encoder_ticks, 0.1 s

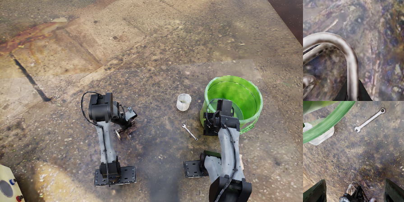R joints -16 49 41 -60 -12 83, 190 -247 306, 41 10 -90, -91 14 -40, 62. L joints 2 137 58 -5 25 56, 344 169 31, 11 -43 -90, -83 -53 16, 7. Camera -161 39 1161, 51 -2 -86, -8 -100 -2
1866,2604,2510,1370,1907,2991,62,2069,3602,2707,1986,2337,2688,7

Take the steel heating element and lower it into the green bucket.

1847,2653,2564,1376,1860,2870,63,2060,3480,2685,1910,2329,2698,0
